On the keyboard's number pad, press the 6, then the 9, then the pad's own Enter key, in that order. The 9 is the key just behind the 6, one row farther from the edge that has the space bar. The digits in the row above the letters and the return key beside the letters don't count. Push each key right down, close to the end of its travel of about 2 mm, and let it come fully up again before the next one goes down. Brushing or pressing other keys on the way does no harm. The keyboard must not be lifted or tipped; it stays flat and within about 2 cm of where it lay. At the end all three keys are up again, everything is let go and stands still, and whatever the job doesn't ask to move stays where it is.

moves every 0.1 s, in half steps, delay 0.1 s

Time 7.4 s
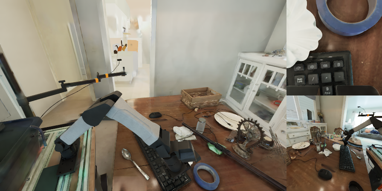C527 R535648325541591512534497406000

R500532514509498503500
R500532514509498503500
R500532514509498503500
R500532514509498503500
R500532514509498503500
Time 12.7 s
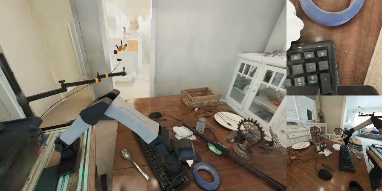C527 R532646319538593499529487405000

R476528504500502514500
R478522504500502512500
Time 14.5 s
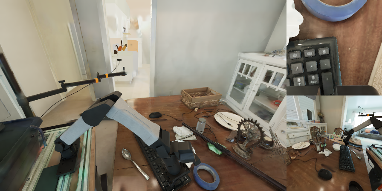C527 R532648319536593499529487405000

R476328480493502483540
R454352477496502489540
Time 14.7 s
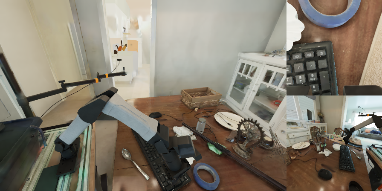C527 R533639318541591498529485405019

R437388474497500496540
R445438485498500502527
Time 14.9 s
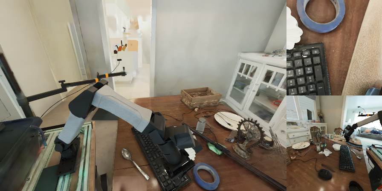C527 R531628316546589496527482405053

R461468498499498506515
R477476508
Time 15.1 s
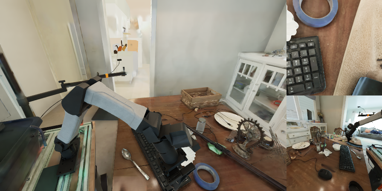C527 R527625313545589495526482405075

R485472509
R489472508
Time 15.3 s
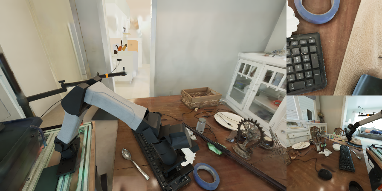C527 R526625313544590495526482405074

R489470508
R493470507
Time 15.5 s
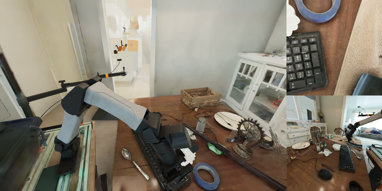C527 R526625314543590495527482405074

R497472505
R499482504
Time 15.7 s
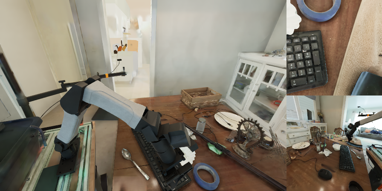C527 R525623314543590495527482405074

R500494502
hold
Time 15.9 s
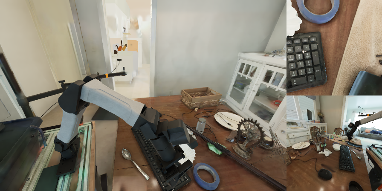C527 R525621314544590495527482405074

R500506500
R500504500
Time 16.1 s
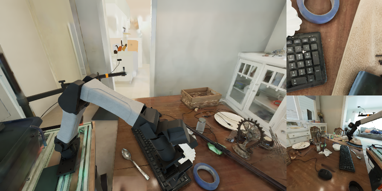C527 R525621314544590495527482405074

R500504500
R500504500
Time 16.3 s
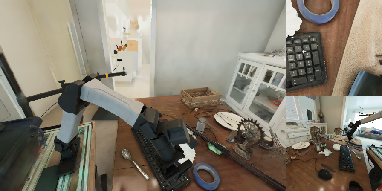C527 R525621314544590495527482405074

R500504500
R500504500
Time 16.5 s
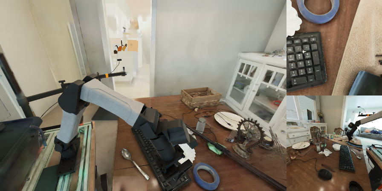C527 R525621314544590495527482405074

R500504500
R500504500
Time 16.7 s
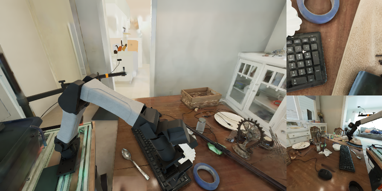C527 R525621314544590495527482405074

R500504500
R500504500
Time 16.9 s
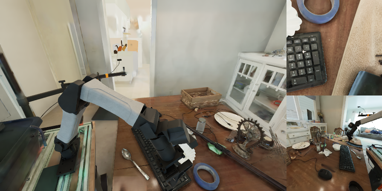C527 R525621314544590495527482405074

R500504500
hold
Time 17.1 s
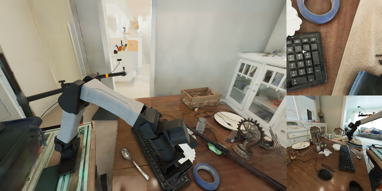C527 R525621314544590495527482405074

hold
hold
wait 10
done
